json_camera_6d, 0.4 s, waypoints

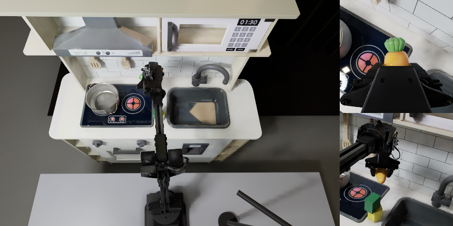R -77 -103 750, -22 11 97, 86 -45 24, 36. Camera 1051, 2 -42 -91
{"arm": {"position": [-0.077, -0.103, 0.750], "rotation": [-0.464, -0.886, -0.009, 0.858, -0.452, 0.242], "gripper": 0.036}}

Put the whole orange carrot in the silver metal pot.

{"arm": {"position": [-0.228, -0.080, 0.740], "rotation": [-0.351, -0.936, 0.037, 0.922, -0.339, 0.188], "gripper": 0.029}}
